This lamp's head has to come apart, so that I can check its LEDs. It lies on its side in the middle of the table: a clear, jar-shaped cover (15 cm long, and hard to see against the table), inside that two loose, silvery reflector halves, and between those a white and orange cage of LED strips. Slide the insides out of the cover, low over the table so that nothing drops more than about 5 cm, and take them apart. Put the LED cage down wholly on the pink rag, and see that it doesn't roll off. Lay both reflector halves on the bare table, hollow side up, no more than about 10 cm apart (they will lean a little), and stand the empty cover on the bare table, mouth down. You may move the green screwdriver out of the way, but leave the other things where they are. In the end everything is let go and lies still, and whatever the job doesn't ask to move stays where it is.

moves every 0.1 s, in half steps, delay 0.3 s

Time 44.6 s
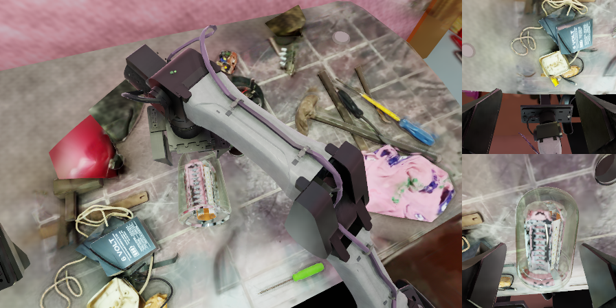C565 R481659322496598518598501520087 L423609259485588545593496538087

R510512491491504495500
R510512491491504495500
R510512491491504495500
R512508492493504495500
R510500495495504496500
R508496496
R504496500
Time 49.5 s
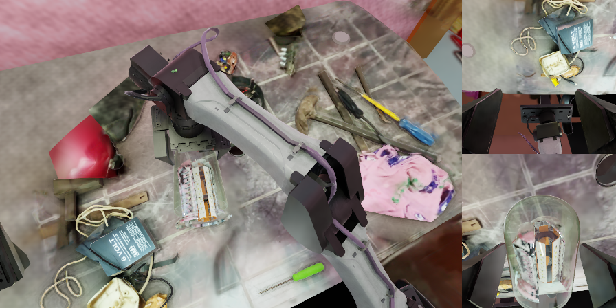C565 R482660323496599516599501516087 L423609259485588545593496538087

R505482493
R502484494
R501488496
R501494498
R499496497
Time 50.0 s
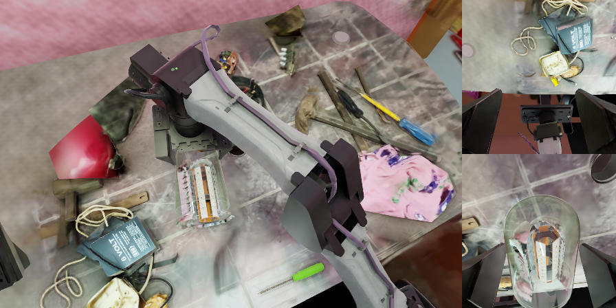C565 R483659322498599516599499515087 L423609259485588545593496538087

hold
R496500499
R496500499
R496500499
hold
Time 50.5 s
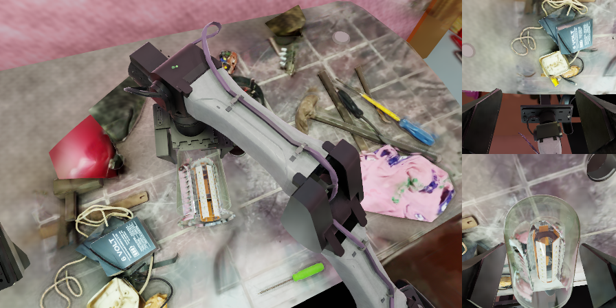C565 R483658322499599516599499515087 L423609259485588545593496538087

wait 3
R506500507505484498490
R510500512513470494490
R520500514517456489490
R522490515521448489490
R522468515524446494490
R521450518527446497490
R523448517529446498490
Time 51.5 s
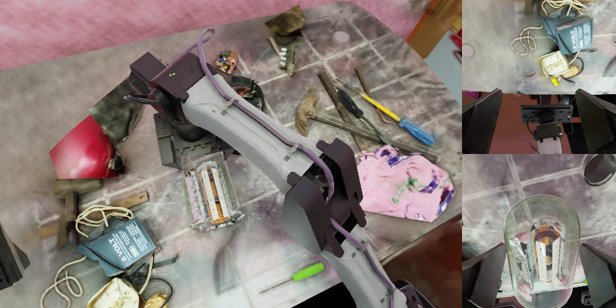C565 R487664321505599515595490529087 L423609259485588545593496538087

R524456515527446495490
R525464514526448493490
R522464515526448493490
R524464515526448493490
R524462515526448493490
